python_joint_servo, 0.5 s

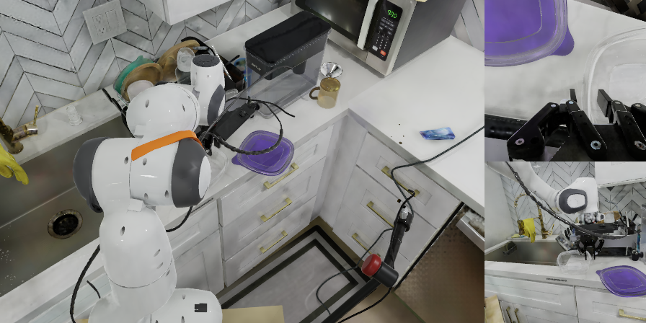R joints -1 11 -11 -118 3 130 -62, 570 -111 43, 1 0 -100, -75 66 0, 36. Camera -263 -153 1026, 62 -4 -78, -6 -100 0
arm.servo_j([-0.011, 0.183, -0.190, -2.066, 0.056, 2.272, -1.088])
arm.gripper.move(0.036)

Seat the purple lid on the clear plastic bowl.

arm.servo_j([-0.010, 0.148, -0.194, -2.051, 0.042, 2.216, -1.086])
